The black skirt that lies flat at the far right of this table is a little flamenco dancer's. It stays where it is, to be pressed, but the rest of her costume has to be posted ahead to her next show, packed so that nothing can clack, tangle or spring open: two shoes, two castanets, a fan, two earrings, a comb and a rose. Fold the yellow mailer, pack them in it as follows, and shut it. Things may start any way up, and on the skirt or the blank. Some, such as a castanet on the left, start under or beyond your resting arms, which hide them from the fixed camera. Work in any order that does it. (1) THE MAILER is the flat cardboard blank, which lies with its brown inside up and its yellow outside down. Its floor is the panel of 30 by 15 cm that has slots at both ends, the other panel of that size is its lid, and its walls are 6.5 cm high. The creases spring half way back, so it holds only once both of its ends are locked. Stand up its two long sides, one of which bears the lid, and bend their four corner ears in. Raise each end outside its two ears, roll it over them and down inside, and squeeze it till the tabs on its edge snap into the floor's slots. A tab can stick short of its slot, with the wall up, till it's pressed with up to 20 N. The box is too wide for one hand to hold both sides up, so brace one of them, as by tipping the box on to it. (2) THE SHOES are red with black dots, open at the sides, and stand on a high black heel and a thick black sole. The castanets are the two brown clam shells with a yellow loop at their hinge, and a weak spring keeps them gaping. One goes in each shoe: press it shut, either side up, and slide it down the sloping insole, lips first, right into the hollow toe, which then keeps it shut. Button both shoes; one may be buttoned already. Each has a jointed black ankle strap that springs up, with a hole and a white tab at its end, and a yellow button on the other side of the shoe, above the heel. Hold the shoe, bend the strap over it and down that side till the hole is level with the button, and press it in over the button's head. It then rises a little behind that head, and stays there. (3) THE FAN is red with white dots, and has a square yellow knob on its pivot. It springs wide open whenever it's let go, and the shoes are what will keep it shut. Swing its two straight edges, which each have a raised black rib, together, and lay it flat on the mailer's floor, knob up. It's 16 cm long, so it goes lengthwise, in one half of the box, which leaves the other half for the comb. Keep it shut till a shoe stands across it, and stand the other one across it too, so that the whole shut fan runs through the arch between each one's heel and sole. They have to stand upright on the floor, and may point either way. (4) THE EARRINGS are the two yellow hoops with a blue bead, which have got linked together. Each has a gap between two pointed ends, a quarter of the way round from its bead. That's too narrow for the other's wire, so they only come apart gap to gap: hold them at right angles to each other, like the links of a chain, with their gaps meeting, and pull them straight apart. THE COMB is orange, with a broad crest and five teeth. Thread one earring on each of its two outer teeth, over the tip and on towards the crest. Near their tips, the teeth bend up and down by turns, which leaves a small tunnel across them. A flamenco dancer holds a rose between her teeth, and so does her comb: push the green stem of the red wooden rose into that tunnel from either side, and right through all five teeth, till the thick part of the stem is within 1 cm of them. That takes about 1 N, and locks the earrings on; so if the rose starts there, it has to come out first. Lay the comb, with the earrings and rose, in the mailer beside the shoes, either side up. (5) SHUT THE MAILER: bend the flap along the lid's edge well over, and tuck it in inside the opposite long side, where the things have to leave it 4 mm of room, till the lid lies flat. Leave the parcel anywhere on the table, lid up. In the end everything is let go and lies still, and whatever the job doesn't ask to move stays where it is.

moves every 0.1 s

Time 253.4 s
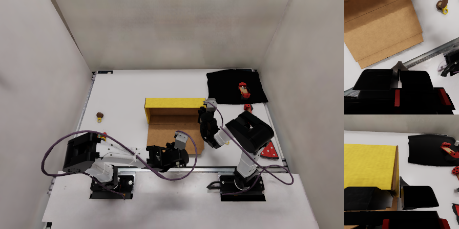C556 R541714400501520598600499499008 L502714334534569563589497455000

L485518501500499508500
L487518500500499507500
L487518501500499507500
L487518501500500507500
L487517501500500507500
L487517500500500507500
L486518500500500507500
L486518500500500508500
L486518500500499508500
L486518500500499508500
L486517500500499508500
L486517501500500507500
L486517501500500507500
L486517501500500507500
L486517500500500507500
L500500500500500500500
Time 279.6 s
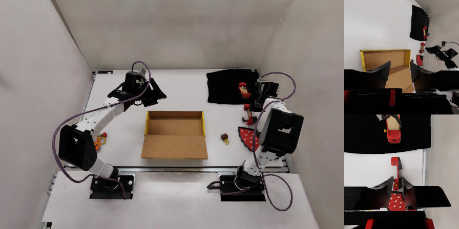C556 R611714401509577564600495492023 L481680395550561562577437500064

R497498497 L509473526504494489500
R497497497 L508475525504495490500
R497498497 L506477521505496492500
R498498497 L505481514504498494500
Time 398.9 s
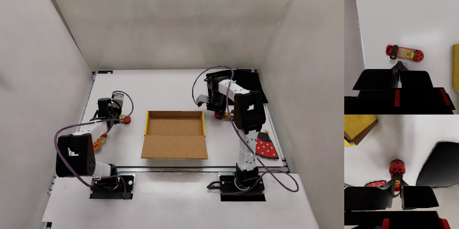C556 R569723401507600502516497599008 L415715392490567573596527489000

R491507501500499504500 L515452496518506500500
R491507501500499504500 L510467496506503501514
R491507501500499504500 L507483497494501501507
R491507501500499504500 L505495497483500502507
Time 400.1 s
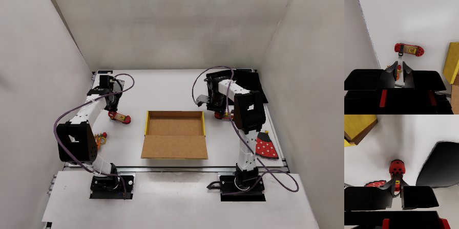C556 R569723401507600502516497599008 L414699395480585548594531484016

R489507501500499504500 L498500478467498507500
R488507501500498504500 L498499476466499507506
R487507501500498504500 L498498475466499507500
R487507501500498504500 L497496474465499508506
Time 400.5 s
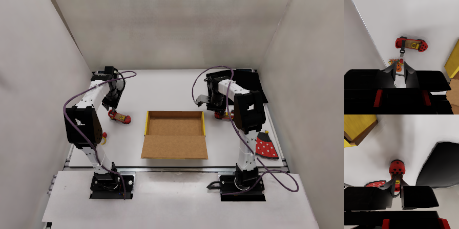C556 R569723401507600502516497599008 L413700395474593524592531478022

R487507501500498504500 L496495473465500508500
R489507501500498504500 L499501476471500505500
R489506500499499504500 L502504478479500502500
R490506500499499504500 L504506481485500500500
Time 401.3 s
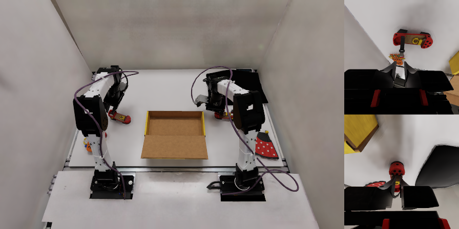C556 R568724402506600503515496599008 L412704394470595501592529472025

R492506499499499503500 L507504494494501498500
R492505499499499503500 L507504495494501497500
R493505499499499503500 L507504494494501497500
R493506499499500503500 L507502494495501497500
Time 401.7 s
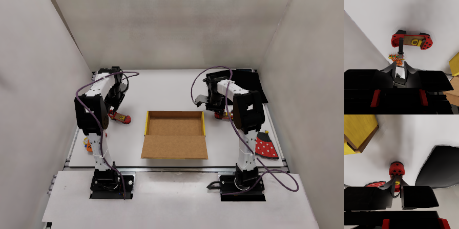C556 R568724402506600503515496599008 L412706394470596499592528472025

R493505499499500503500 L506499494496501498500
R493505499499500503500 L505497494496501498500
R493505499499499503500 L505497494496501498500
R493505499499499503500 L505497494496501498500
R493505499499500503500 L505497494496501498500
R493505499499500503500 L505497494496501498500
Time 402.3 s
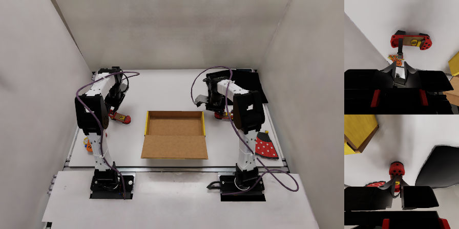C556 R568724402506600503515496599008 L412706394471596499592527472025

R493505499499500503500 L505497494496501498500
R493505499499500503500 L504498494496501499500
R493505499499499503500 L503498494497500500500
R493505499499499503500 L502499495
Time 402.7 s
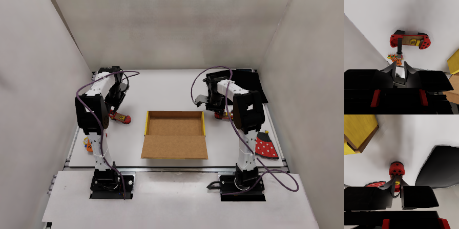C556 R568724402506600503515496599008 L413706394472596498592526471025

R493505499499500503500 L502499495
R493505499499500503500 L501499495
R493505499499500503500 L501499495
R493505499499499503500 L501499495
R493505499499499503500 L502499495
R493505499499500503500 L502499495
R493505499499500503500 L501499496
R493505499499500503500 L501499496
R493505499499499503500 L501499496
R493505499499499503500 L501499496
R493505499499500503500 L501499497
R493505499499500503500 L501499497
R493505499499500503500 L501499497
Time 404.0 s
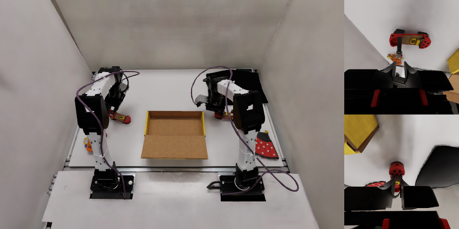C556 R568724402506600503515496599008 L413706393472596497592526471025

R493505499499500503500 L500499498
R493505499499499503500 L501499498
R493505499499499503500 L501499498
R493505499499500503500 L501499498
R493505499499500503500 L501499498
R493505499499500503500 L501499498
R493505499499500503500 L501499498
R493505499499499503500
R493505499499499503500
R493505499499500503500
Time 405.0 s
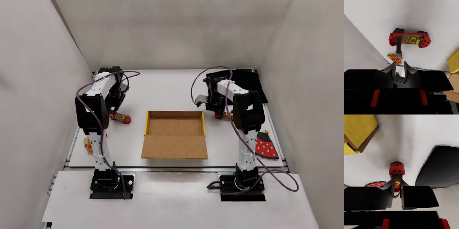C556 R568724402506600503515496599008 L413706393472596496592525471025

R493505499499500503500
R493505499499500503500
R493505499499500503500
R496504498499500504500 L498503501499500500500
R499504498499501504500 L498507502498499500500
R502503497499502504506 L498510502497499500500
R504502497499503503506 L498513502496499500500
R506501495499503503508 L498514502496499500500
R508500493499504503500 L498513502497499500500
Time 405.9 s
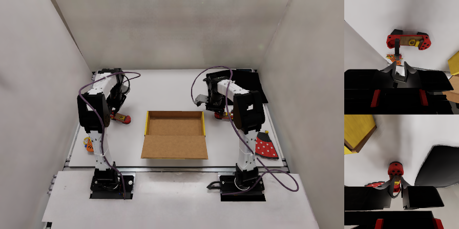C556 R568724403506600504515495599015 L413710393472596492592524470025

R508500493498504503500 L498509502
R510500491498504503500 L498505502
R513499490498504502500 L498503502
R513499490498504502500 L499503502
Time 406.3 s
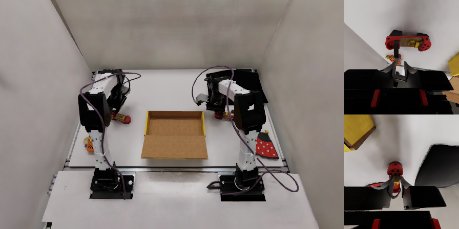C556 R568724403503600505516494598017 L413711393472596490592524470025

R516499489498505501507 L499502502
R519498489497505500507 L499502502
R519498488497505499505 L498502502
R518499486496504498500 L498502502
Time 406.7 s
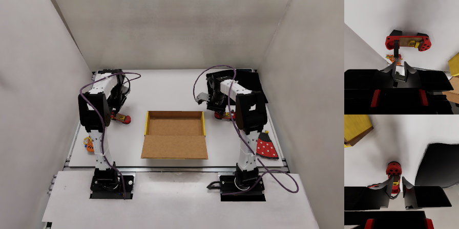C556 R568723404500600507518493598023 L413711393472596490592524470025

R518499486495504497500 L498502502
R517499486495504497500 L499502502
R518499486495504496500 L499502502
R518499486495504496500 L499502502
R518499486495504496500 L499502502
R518499486495503496500 L499502502
R518499486495503496500 L499502502
R518499486495503496500 L499502502
R518499486495504496500 L499502502
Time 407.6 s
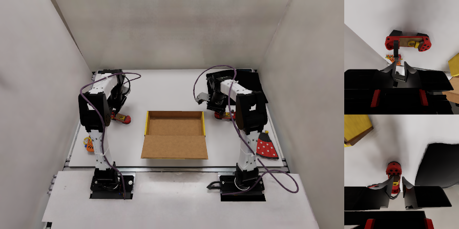C556 R568723404500600507518493598023 L413711393472596490592524470025

R518499486495504496500 L499501502
R518499486495504496500 L499500502
R518499486495503496500 L499500502
R518499486495503496500 L499500502
R518499486495504496500 L499500502
R518499486495504496500 L499500502
R518499486495504496500 L499500502
R518499486495503496500 L499500502
R518499486495503496500
R518499486495504496500
R500500500500500500500 L500500500
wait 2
R503500500
R503500500
R502494500501501500500 L499500499
R502489499503500500500 L498499499
R502484498504500501500 L497499500
R503479497505500501500 L497499500
R507478494505501501500 L497499500
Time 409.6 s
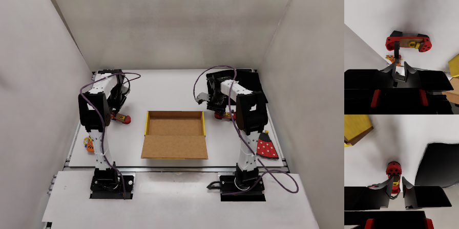C556 R568723404499600508518492598023 L413711393472596490593524471025

R510478492504502501500 L498499500
R512477491503503500500
R514479492502503499500
R516481494502504499500
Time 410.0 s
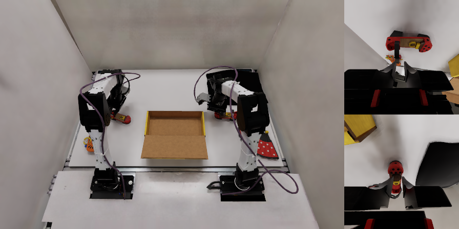C556 R568723402498600509519492598023 L413711393472596490593524471025

R518483492501504499500
R519483492501504498500
R518484492501504498500
R517484492501504497500
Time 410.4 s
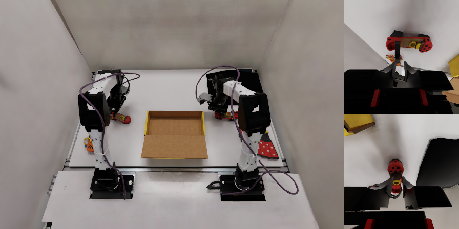C556 R570723402496600509520492598023 L412711393472596490593524471025

R515484492501503497500
R515484492501503497500
R515484492501503497500
R515484492501503497500
R515484492501503497500
R515484492501503497500
R515484492500503497500
R515484492500503497500
R515484492500503497500
R515484492500503497500
R515484492500503497500
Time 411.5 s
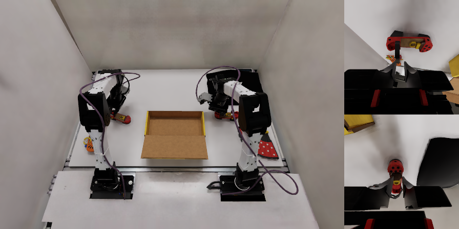C556 R570723402496599509521492597023 L412711393472596490593524471025

R515484492500503497500
R513485493501502497500
R508488495501501497500
R502493497
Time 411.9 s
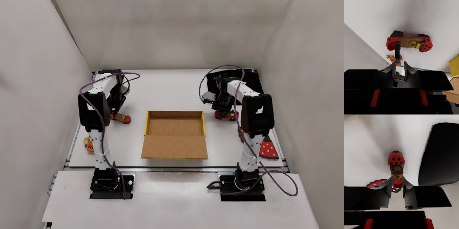C556 R574720400498600509524492597023 L412711393472596490593524471025

R499497500
R498497501
R498497501
R498497501
R497497501
R497497502
R497497502
R497497502
R497497502
R497497502
R497497502
R498497502
R499497502
R498497502
R498497502
R498497502
R498497502
R498497502
R498497502
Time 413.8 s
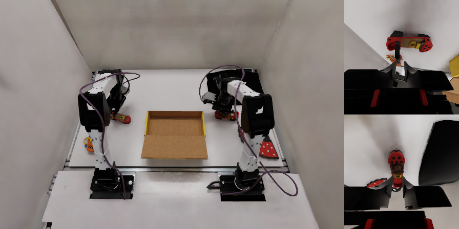C556 R574719399499600509524492597023 L412711393472596490593524471025

R498498502
R498499502
R499499501
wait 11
R499502501 L500500500500499500492
R500504501499500500500 L500500500500499500492
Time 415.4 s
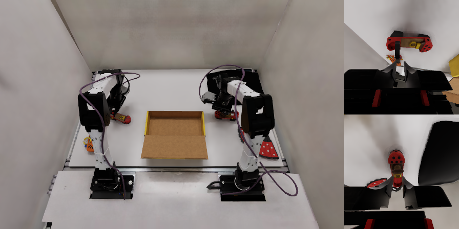C556 R574719400499600509524491597023 L412711393472596490593524471021

R500505501 L500500500500499500487
R500507502498500500500 L500500500500499500492
R499510502 L500501500500499500484
R499513502497500499500 L500501500500499500488
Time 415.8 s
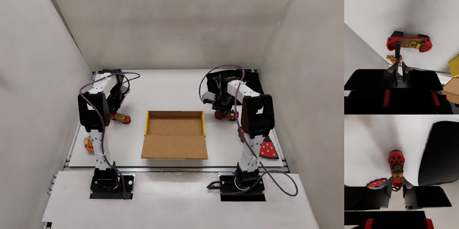C556 R574719400499600509524491597023 L412711393472596491593524471012

R498514502496500499500 L500501500500499500489
R498516502496500499500 L500501500500499500489
R499519502495500499500 L500501500500499500489
R500517500495500499500
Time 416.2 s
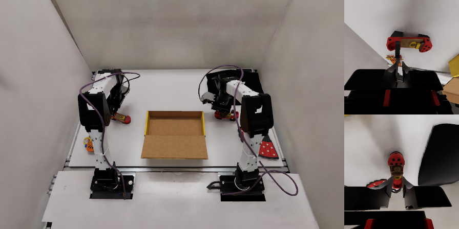C556 R573720400499600508523492597023 L412711393472596491593524471012

R500515500496500499500
R500512500497500499500
R500511500497500499500
R500511501
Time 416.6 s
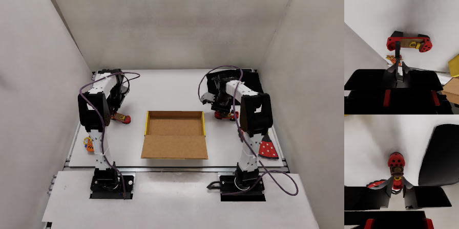C556 R573721400499600507523493597023 L412711393472596491593524471012

R500511500
R500511501
R501511500
R500511500
R501511500497500500500
R501511500497500500500
R500511500
R500511500497501500500
R500511500497501500500
R500511500497501500500
R500504500499501500500 L500502499505502499490
R500498500501501500500 L499503499509502498490
R500497500 L499503497509502497490
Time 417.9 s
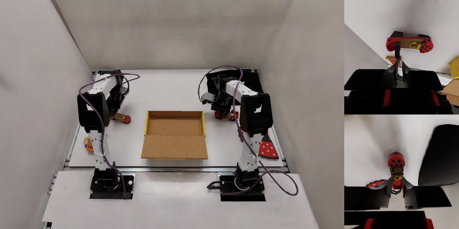C556 R573721400499600507523493597023 L412712392473596492593524472012

R503497499 L500501500514503496490
R505497499 L501499503518505495490
R505497499 L500502501520506495490
R504497499 L500502502522507494490
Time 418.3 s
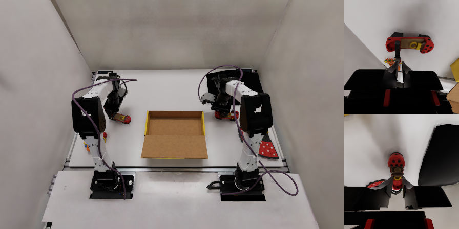C556 R573721400499600507523493597023 L411714391476597506594524474012

R503497499 L501503504523507494490
R503497499 L501503505523508495490
R504499499500501500500 L501503506522508495490
R504500499 L501503508522509495490
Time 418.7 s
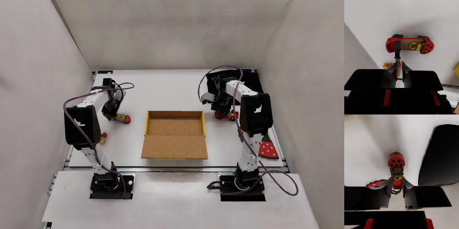C556 R573721400499600507523493597023 L410715389482595525594524475012

R503502499 L501503508522509495490
R503503499499501500500 L502503507522509495490
R503503499 L502500508517507497490
R503503499 L503498509512506498490
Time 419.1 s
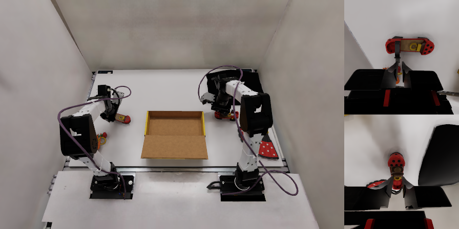C556 R573721400499600507523493597023 L410717389487591540594524475012

R503503499 L503497510508505500490
R503503499 L503499505506504500490
R503503499 L502500501504504500490
R503503499 L502501499503503500490
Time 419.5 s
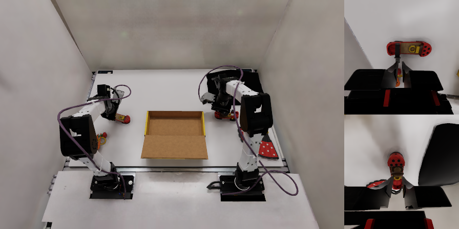C556 R574721400500600507523493597023 L410716391488589543594525475012

R502503499 L502500499502503500490
R501503499 L502500499502503500490
R500503499 L502500499502503500490
R499503499 L502500498502503500490
R499503499 L502500499502503500490
R499503498 L502500498502503500490
R499503499 L502500498502503500490
R499503499 L502500499502503500490
R499503499 L502500498502503500490
R500503499 L502500498502503500490
R499505498 L499505496506503499490
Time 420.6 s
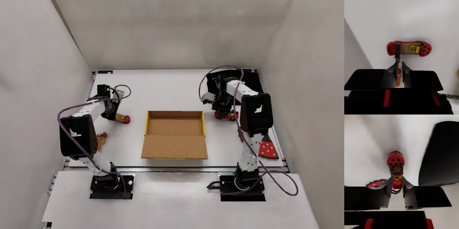C556 R574721400500600507523493597023 L410717391488589543594525475012

R498507498498500500500 L496509494509502498490
R498508498 L496509494509502498490
R498509498 L499505499511503498490
R497509499497499500500 L501501506514505498490
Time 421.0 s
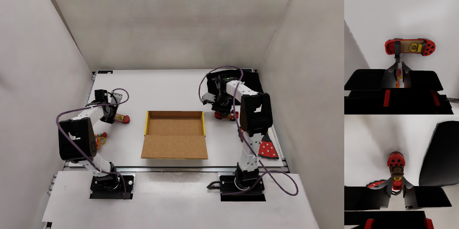C556 R574722400500600506523494597023 L408720388489587547594524477012

R496509500 L502502506517506497490
R495510500 L502502505517507497490
R495506501 L502502506518507497490
R496502502 L503500508518507497490
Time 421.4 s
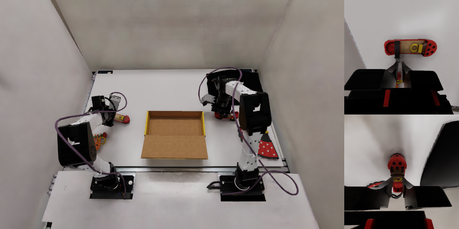C556 R574724399500600504523496597023 L407722388493582556595524478012

R496501502 L504499509520508497490
R497501502 L504498509521508497490
R496501502 L504497510522508497490
R496500502 L505496510523509497490
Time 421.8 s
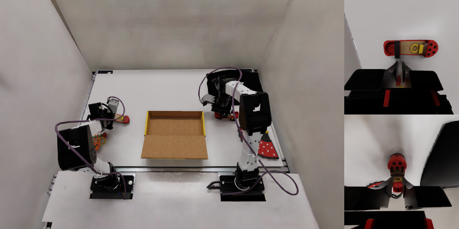C556 R574724399500600504523496597023 L407725388498573569595523478012

R496501502 L505495511523509497490
R497501502 L505496510523509498490
R496501502 L505496507517507499490
R496501502 L505495506512506500490
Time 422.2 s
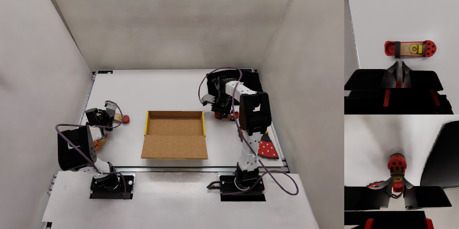C556 R574724399500600504523496597023 L407725390504560580595523478012

R496500502 L505495505508505501490
R497501502 L505498502505504501490
R497501502 L505500500504503501490
R496501502 L505500499504504501490
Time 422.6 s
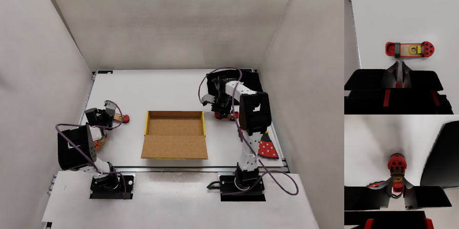C556 R574724399500600504523496597023 L407724391504558581595524478012

R496501502 L505500499504504501490
R496501502 L505500499504504501490
R497501502 L505500500504503501490
R496501502 L505500500503503501490
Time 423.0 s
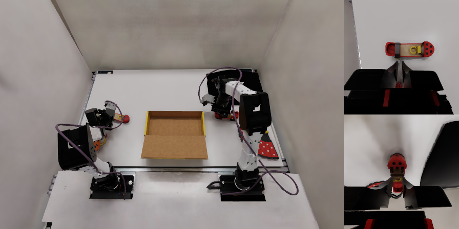C556 R574724399500600504523496597023 L407724391504558581594524478012

R497501502 L505500500503503500490
R497500502 L505500499503503500490
R497500502 L505500499503503500490
R497500502 L505500499503503500490
R497501502 L505500499503503500490
R497501502 L505500499503503500490
R497500502 L505500499503503500490
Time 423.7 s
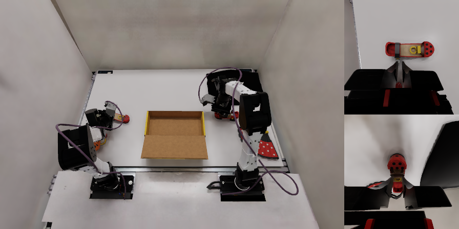C556 R574725399500600504523496597023 L407724391504557582594525478012

R497500502 L505500500502503500490
R497500502 L504500500
R497500502 L503500500
R497500502 L503500500
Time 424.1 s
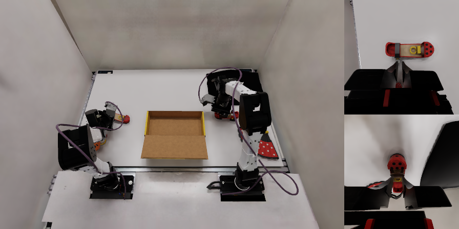C556 R574725399500600504523496597023 L407724391505556583594525477012

R497500502 L503500500
R497500502 L503500500
R497499502 L503500500
R498499502 L503500500
R498499502 L502500500
R498499502 L502500500
R498499502
R498499502
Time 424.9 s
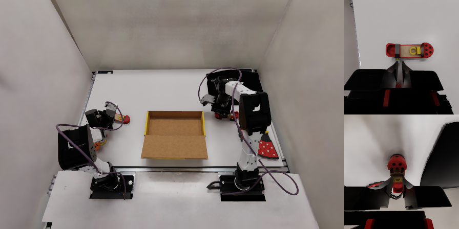C556 R574725399500600504523496597023 L408724391506555583594525476012

R498499502 L501501499
R498499502 L500502498
R499499501 L501502498
L501502498
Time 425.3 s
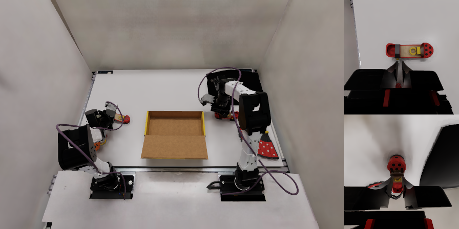C556 R574725400500600504523496597023 L408724391506555583594525476012

L501502498
L500502498
R499500500 L501500499
R497500501500499500500 L502499500500501501490
R497500501 L502499500500501501507
R497500500
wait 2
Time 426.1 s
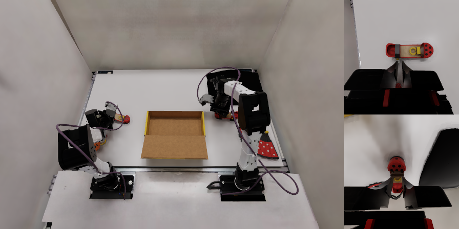C556 R573725400500600504522496597023 L408724391506555583594525476012

hold
R501501499499500499493 L500499500500500500514
R501501499499500500493
R500501499499500500494
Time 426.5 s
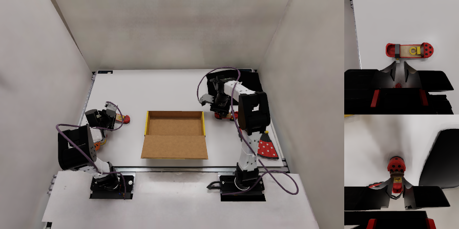C556 R573725400500600504522496597021 L408724391506555583594526476025

R500501499499500500495 L500499500500500500491
R501501499499500500495 L500499500500500500491
R501501499499500500505 L500499500500500500493
hold
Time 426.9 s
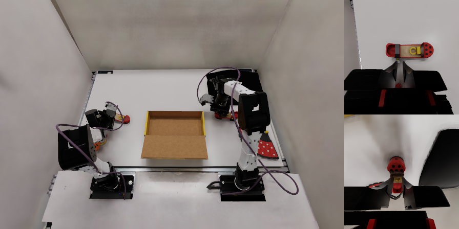C556 R573725400500600505522496597021 L408724391506555583593526476017

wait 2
L500499500500499500507
L500499500500499500507
L500500500500499500506
R501500498
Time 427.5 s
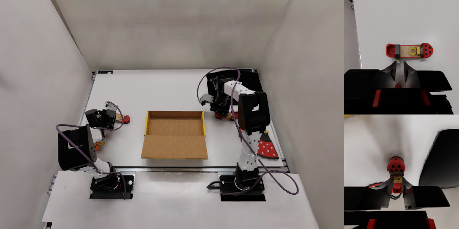C556 R573725400500600504522496597021 L408723391507555583593526475023

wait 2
R503500498500501499500 L499500494
R506499497500502500500 L498499490500498500500
R509498497 L497497486501497500500
R510497496500503500500 L497495486502497500500
